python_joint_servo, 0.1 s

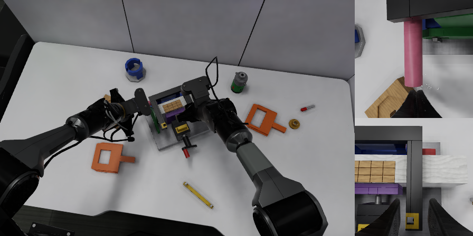R joints 32 119 -89 0 35 -1, 447 -41 123, 42 27 -86, 52 -86 -2, 27. L joints -24 111 -67 23 26 21, 422 165 78, 44 -2 -90, -79 -48 -38, 0. Camera 101 -46 870, 38 6 -92, 16 -99 0
right.servo_j([0.564, 2.083, -1.560, 0.007, 0.612, -0.021])
right.gripper.move(0.027)
left.servo_j([-0.418, 1.931, -1.173, 0.393, 0.449, 0.364])
left.gripper.move(0.000)

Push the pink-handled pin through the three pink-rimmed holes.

right.servo_j([0.563, 2.056, -1.537, 0.007, 0.616, -0.035])
right.gripper.move(0.026)
left.servo_j([-0.413, 1.929, -1.175, 0.381, 0.455, 0.368])
